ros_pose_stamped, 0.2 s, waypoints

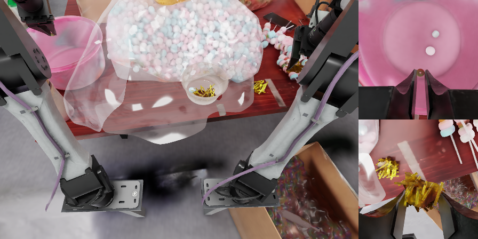R 352 -407 124, 31 -8 -95, -26 -96 -1, 47. L 465 373 180, 53 16 -83, 21 -98 -5, 12. Camera -86 -12 564, 50 -2 -87, -3 -100 1
right_pose: {position: {x: 0.3524, y: -0.4070, z: 0.1237}, orientation: {x: 0.978, y: -0.131, z: 0.162, w: 0.017}}
right_gripper: {position: 0.0469}
left_pose: {position: {x: 0.4654, y: 0.3730, z: 0.1796}, orientation: {x: -0.953, y: -0.095, z: -0.283, w: 0.055}}
left_gripper: {position: 0.0119}

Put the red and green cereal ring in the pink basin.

right_pose: {position: {x: 0.3523, y: -0.4068, z: 0.1235}, orientation: {x: 0.978, y: -0.131, z: 0.162, w: 0.017}}
right_gripper: {position: 0.0435}
left_pose: {position: {x: 0.4695, y: 0.3934, z: 0.1052}, orientation: {x: -0.975, y: -0.092, z: -0.198, w: 0.027}}
left_gripper: {position: 0.0099}
